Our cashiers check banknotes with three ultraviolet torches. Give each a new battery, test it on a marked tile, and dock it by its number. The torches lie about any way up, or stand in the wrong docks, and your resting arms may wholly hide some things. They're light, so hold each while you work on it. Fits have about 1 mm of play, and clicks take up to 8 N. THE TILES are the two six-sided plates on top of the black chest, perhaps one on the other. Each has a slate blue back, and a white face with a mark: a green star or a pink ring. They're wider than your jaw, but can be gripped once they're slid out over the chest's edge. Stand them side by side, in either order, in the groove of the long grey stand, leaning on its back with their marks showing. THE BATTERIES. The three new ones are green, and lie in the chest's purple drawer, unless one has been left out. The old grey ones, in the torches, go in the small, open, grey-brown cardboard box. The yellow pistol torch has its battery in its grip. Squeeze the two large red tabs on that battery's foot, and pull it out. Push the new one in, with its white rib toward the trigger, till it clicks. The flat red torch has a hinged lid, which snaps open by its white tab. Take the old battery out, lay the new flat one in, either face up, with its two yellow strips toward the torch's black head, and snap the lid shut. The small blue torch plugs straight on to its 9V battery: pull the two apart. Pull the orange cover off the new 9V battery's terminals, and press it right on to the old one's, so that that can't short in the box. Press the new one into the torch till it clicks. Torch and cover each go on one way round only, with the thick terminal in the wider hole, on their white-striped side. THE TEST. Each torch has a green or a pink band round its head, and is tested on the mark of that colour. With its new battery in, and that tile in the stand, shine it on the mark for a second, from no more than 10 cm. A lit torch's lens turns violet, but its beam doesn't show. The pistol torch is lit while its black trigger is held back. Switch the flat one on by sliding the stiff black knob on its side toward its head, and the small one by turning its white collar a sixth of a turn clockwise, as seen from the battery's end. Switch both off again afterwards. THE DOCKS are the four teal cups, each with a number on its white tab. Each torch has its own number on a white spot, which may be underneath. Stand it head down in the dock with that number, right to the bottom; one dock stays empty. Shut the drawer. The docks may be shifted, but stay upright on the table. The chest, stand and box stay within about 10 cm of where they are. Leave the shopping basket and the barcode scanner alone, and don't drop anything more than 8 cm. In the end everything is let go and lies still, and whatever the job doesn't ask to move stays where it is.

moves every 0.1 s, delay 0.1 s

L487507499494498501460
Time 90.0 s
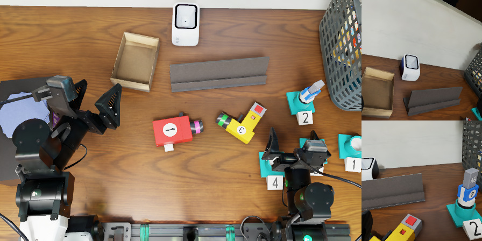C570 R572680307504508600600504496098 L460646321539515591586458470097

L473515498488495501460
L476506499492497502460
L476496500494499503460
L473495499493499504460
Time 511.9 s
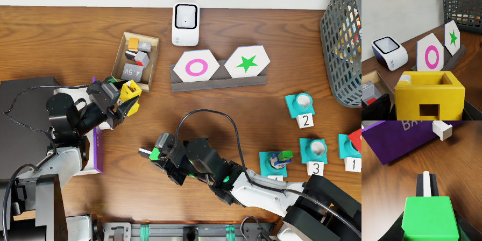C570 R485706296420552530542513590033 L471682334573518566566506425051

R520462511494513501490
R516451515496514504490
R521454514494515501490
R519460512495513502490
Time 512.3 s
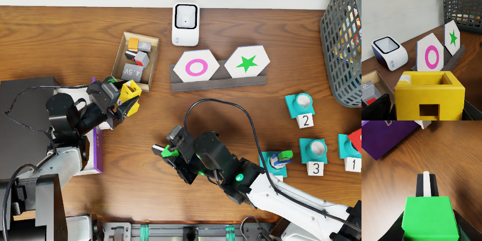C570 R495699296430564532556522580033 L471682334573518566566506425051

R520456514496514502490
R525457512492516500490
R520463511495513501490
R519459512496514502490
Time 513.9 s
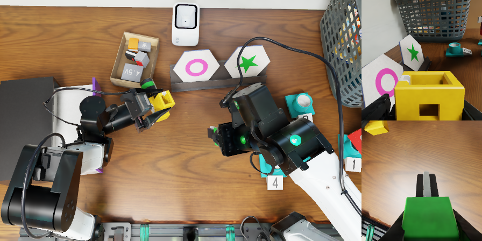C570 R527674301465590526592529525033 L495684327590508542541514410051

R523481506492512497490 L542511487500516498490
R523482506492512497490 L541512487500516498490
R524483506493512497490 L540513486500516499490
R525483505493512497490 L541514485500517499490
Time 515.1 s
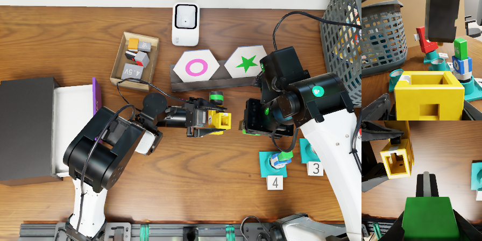C570 R543669306481598510598520492033 L533688316600500495495524403051

R504498499 L516514493499507501490
R504498499 L513512494499506501490
R503498499 L511513495498505501490
R502498499 L510512495498504501490
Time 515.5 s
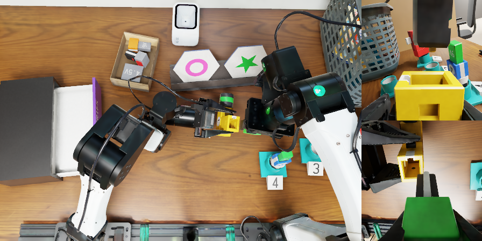C570 R543669306481598511597520491033 L538689314599499487488525404051

R501498499 L509511496499504501490
R501498498 L509511496499504501490
R500498499 L509511496499504501490
R500498499 L506512497498503502490
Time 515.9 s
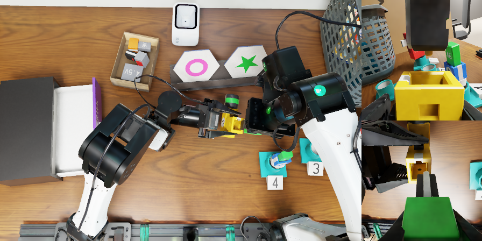C570 R543669306481598510597520490033 L541689313599499484484527405051

R500498499 L504511497498502502490
R500498499 L502511499498501502490
R500498499 L502511499
L502511499
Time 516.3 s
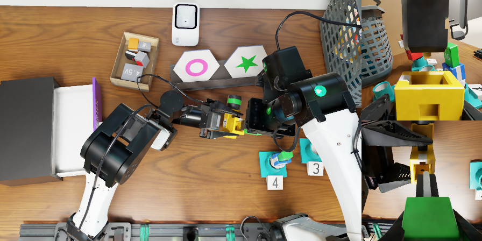C570 R543669306481598511597520490033 L542689313598499482483527405051

L501512499498500502490
L501510499
L500506499
L500503500
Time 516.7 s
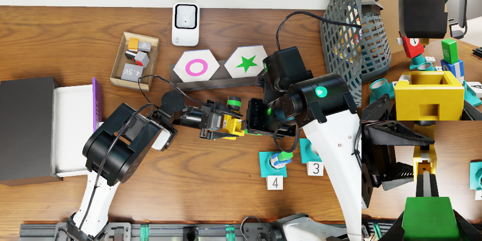C570 R544668305481598511597520490033 L542691313598500481482525405051

hold
hold
R499503501501501501490
R498506501502501501490
R497509501502502501490
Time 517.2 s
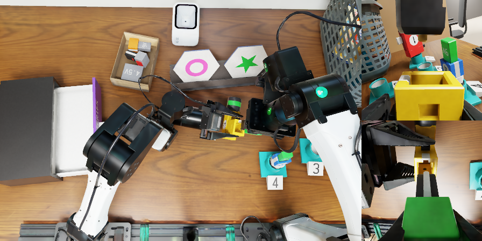C570 R543668306480597512597521490033 L542692313598500481482525405051

R497513499501502501490
R497515499500503501490
R497515498500503500490
R498512498
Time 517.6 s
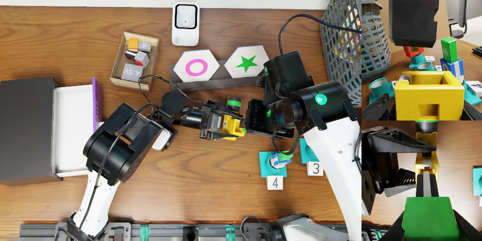C570 R543670307479596517597523488033 L542692313598500481482525405051

R498509497
R498507498
R497506498
R497506498
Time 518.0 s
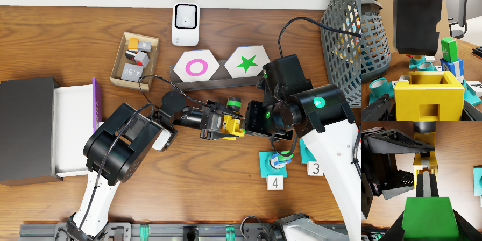C570 R543671306480596517597523487033 L542692313598500481482525405051

R497506498
R498505499
R499503499
R499502500
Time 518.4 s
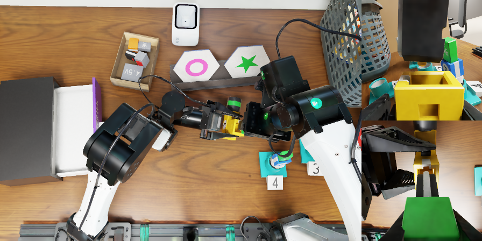C570 R543672306480597517597522487033 L542692313598500481482525405051

hold
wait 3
R500504501
R500506502498500500490
R500508501496500499490
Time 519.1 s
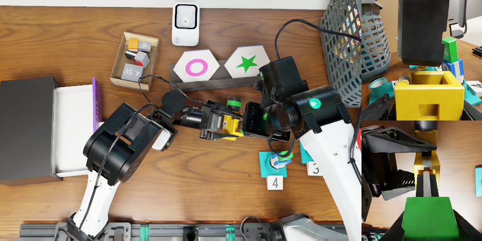C570 R542673306480597517597522487033 L542692313598500481482525405051

R499509502495500499490
R499511502494500498490
R499511502495500498490
R499510502495500499490
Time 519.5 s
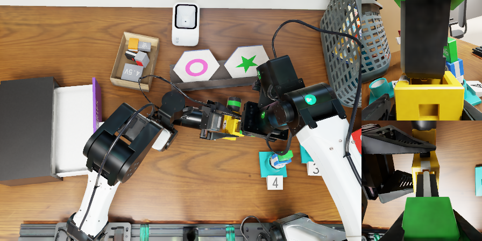C570 R542675307481597514597521486033 L542692313598500481482525405051

R500510502495500499490
R500511502494500498490
R500511502494500498490
R499512503495500499490
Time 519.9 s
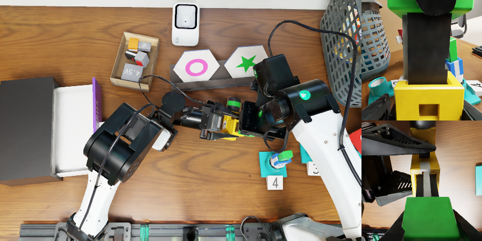C570 R542677307482598510597520486033 L542692312598500481482524405051

R499513504497500499490 L500498500
R499513504 L500498500
R499515504 L500498500
R499515504 L500498500
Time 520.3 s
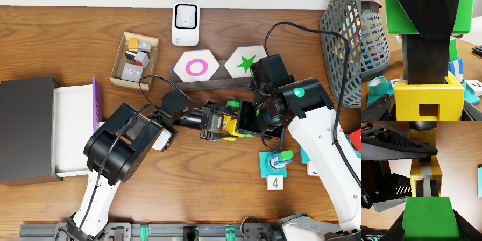C570 R541680308482598509597519486033 L542693312598500481482524405051

R499515504 L500498500
R499515504 L500498499
R499515504 L500498499
R499515504 L500498500
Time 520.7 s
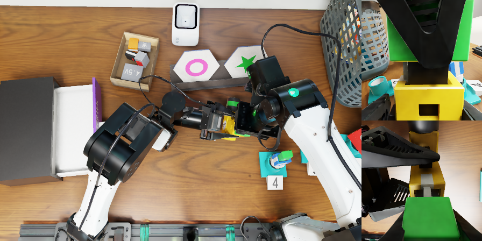C570 R541683309482598509597519486033 L542693313598500482482524405051

R499517505 L501497500
R499519505497501499490 L501496499
R499521505496501498490 L502494498
R500523504495501498490 L503491496502502498490
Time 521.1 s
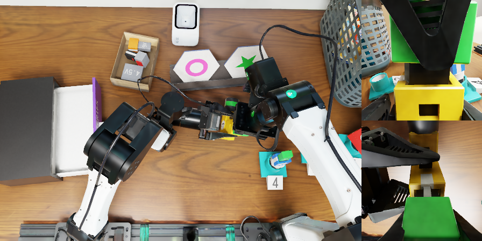C570 R540685310481598510597520487033 L541694313599501483484523404051

R501525503494502497490 L504488495503503497490
R502523502494502497490 L504487495503503497490
R503521501495502496490 L504486495503503498490
R504525501494502495490 L505483494504504497490
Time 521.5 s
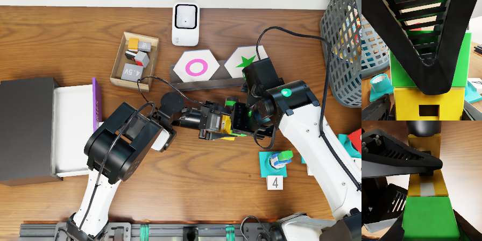C570 R539688310481598509597520487033 L541694313599500483484524404051

R504526500494502495490 L505481494504504497490
R505529500493502495490 L506478493505505496490
R505531500492502494490 L506475492506505495490
R506533500492501494490 L507472491506506495490
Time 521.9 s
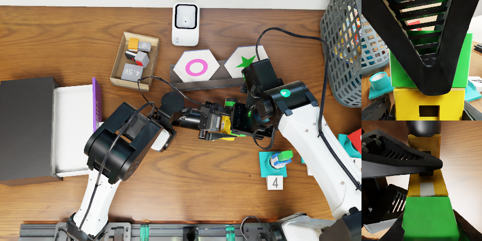C570 R539689311481598508597520486033 L541695313599501483484523404051

R506534499492501493490 L507469490507506494490
R507535498491501493490 L508465489508507493490
R508537498491501492490 L508462488509508493490
R500500500500500500490 L500500500500500500490
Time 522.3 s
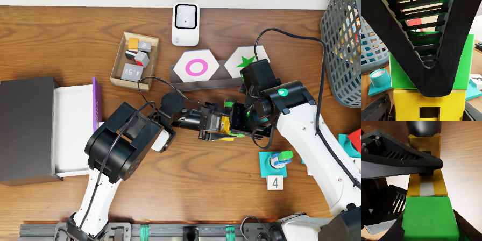C570 R539690311481598508597520486033 L541696314599502485484522404051

R500500500 L500500500
L501498499
L501498499
L501498499
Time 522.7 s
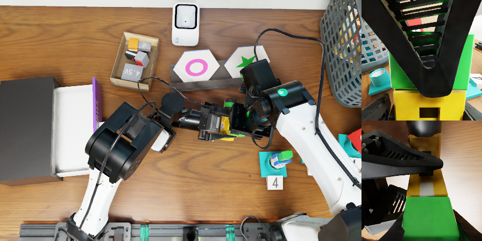C570 R539690311481598508597520486033 L541696314599502485485522404051

L501498499
R500502501500500500522 L501498499
R500501501500500500522 L501498499
R500502500499500500518
R501501498
R501501498 L498501503
